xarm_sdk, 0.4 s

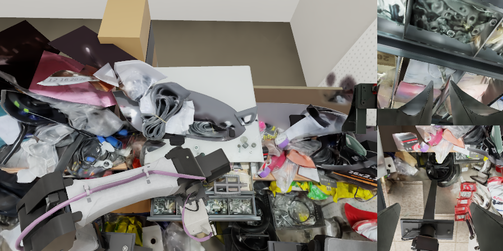R 273 -347 1467, 49 2 -87, 4 -100 -1, 87. L 177 59 1242, 0 -4 -100, -37 93 -4, 19. Camera -8 46 1953, 47 2 -88, 5 -100 1
right.set_servo_cartesian([272.6, -347.4, 1466.7, -179.6, -29.3, 2.0])
right.set_gripper_position(850)
left.set_servo_cartesian([177.0, 59.5, 1242.0, -177.5, -0.8, -158.0])
left.set_gripper_position(185)

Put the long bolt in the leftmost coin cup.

right.set_servo_cartesian([272.7, -347.3, 1466.8, -179.6, -29.3, 2.0])
left.set_servo_cartesian([178.4, 60.9, 1236.6, -177.3, -0.9, -157.9])
left.set_gripper_position(177)
